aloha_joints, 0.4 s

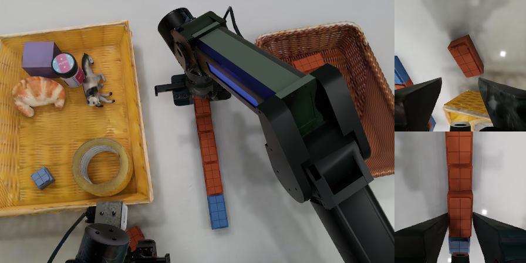R joints 16 161 124 -52 1 25, 470 -96 40, -1 -1 -100, 11 99 -1, 31. L joints -36 121 25 30 3 -24, 224 90 66, 27 -25 -93, 21 96 -20, 47. Camera 210 -22 802, 25 -6 -97, -24 -97 0
[-0.633, 2.120, 0.433, 0.523, 0.055, -0.417, 0.56, 0.281, 2.813, 2.157, -0.906, 0.012, 0.430, 0.37]

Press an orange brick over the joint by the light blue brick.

[-0.670, 2.117, 0.641, 0.102, -0.008, -0.700, 0.54, 0.281, 2.813, 2.157, -0.906, 0.012, 0.430, 0.00]
